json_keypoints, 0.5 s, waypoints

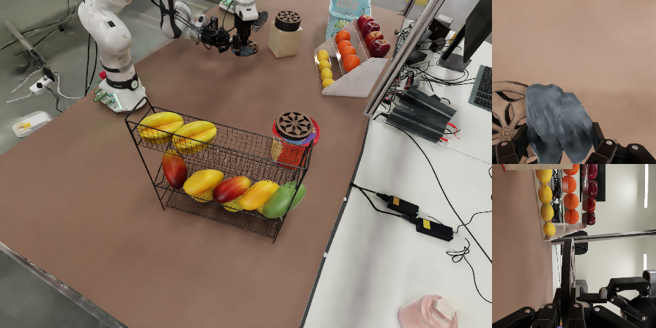R 266 -56 143, 100 6 0, 0 0 100, 10. L 339 -121 171, 0 0 -100, 7 -100 0, 75. Camera 855 -1143 871, -23 54 -81, 88 47 6
{"right": {"points": [145.8, -63.3, 142.6, 265.5, -55.8, 127.6, 265.5, -55.7, 157.8]}, "left": {"points": [338.1, -121.6, 290.7, 341.7, -168.4, 170.6, 335.5, -74.0, 170.9]}}

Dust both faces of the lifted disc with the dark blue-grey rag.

{"right": {"points": [146.4, -65.2, 141.1, 266.1, -56.9, 131.2, 266.1, -56.9, 151.3]}, "left": {"points": [336.2, -118.3, 264.6, 337.8, -145.8, 144.6, 334.1, -90.9, 144.5]}}
